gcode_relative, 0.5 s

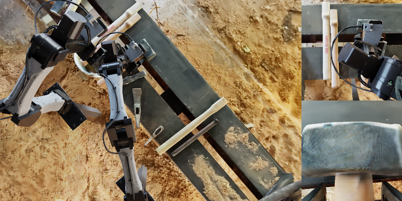R 390 215 21, 71 -6 -70, -6 -100 2, 58. L 270 288 323, 49 -1 -87, 0 -100 2, 98. Camera 234 -55 1362, 5 6 -100, 77 -64 0

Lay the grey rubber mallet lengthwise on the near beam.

T1 G91 G1 X-0.1 Y0.5 Z0.6 A0.0 B-0.3 C0.1 S53.8
